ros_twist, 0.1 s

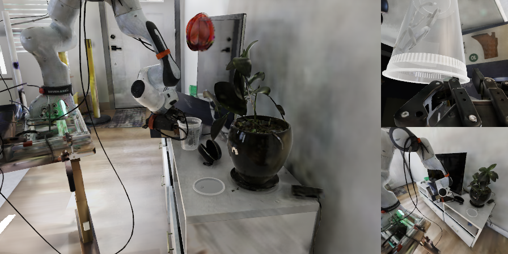R 508 -209 131, 68 39 -62, -53 84 -5, 28. Camera -1 -1367 567, 41 84 -35, 90 -44 0

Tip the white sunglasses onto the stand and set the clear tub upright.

twist: {linear: {x: 0.000, y: 0.000, z: 0.000}, angular: {x: 0.00, y: 0.00, z: 0.00}}
gripper: {position: 0.028}
